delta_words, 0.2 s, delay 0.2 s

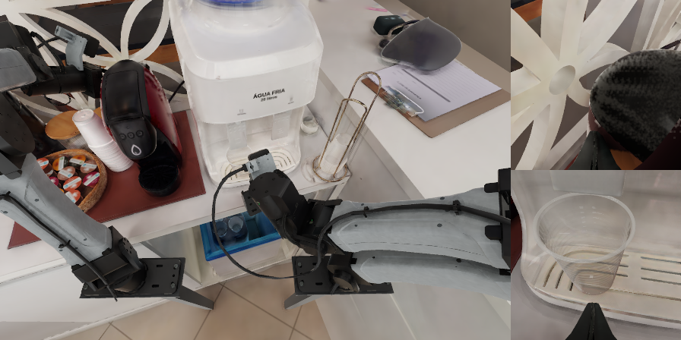R -8 485 298, -40 45 80, 89 -2 45, 0. L -373 375 546, 47 46 75, 85 -3 -52, 0. Camera 571, 0 83 55, 100 0 0

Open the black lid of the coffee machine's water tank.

L right 5 up 39 away 3 tipaway 2 cw 1
